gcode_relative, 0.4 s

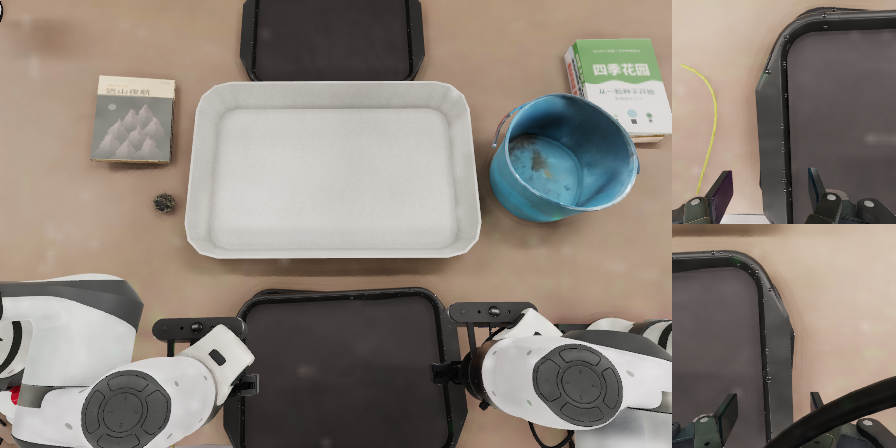R -28 -209 112, 0 0 -100, 6 -100 0, 65. L -57 188 113, 0 0 -100, 7 -100 0, 65. Camera 1 3 860, 28 1 -96, 2 -100 0

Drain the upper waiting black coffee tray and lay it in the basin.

T1 G91 G1 X-0.1 Y-0.6 Z-36.7 A0.0 B0.0 C0.0 S64.8
T2 G91 G1 X-0.9 Y-1.1 Z-40.1 A0.0 B-0.1 C-0.2 S65.1
